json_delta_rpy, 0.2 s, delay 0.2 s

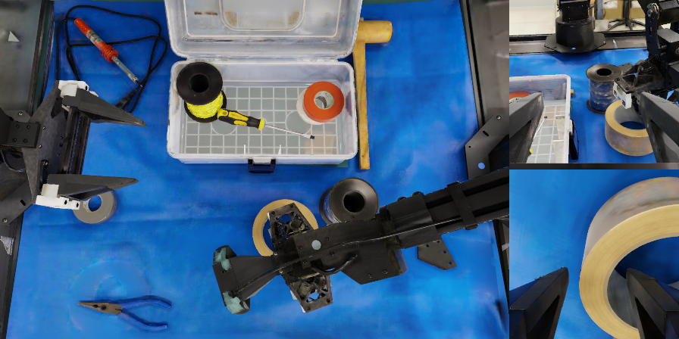R -152 -63 37, -3 -6 -100, 94 34 -5, 39. L -23 160 237, -7 -100 -2, -100 7 -1, 63. Camera -140 10 678, 21 0 -98, 1 -100 0

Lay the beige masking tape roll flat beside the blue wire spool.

{"right": {"position": {"x": 3.3, "y": -10.6, "z": 31.5}, "rotation": {"roll": 4.0, "pitch": 0.7, "yaw": 0.1}, "grip": 0.90}, "left": {"grip": 1.00}}
